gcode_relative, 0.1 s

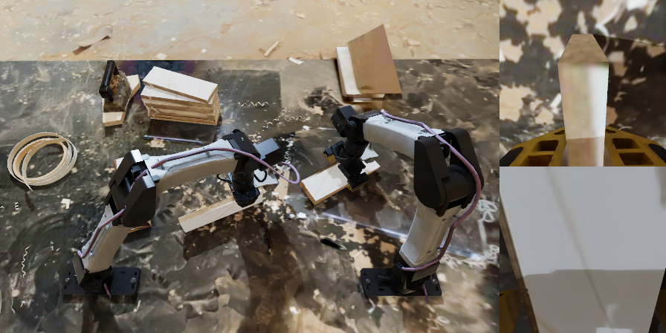R 323 -288 34, -1 1 -100, -89 -46 0, 94. L 223 19 64, -1 2 -100, -91 -40 0, 16. Camera -155 -11 859, 52 1 -85, 1 -100 -1

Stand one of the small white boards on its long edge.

T1 G91 G1 X0.0 Y0.0 Z0.0 A0.0 B0.0 C0.0 S94.4
T2 G91 G1 X0.0 Y0.0 Z0.0 A0.0 B0.0 C0.0 S0.0
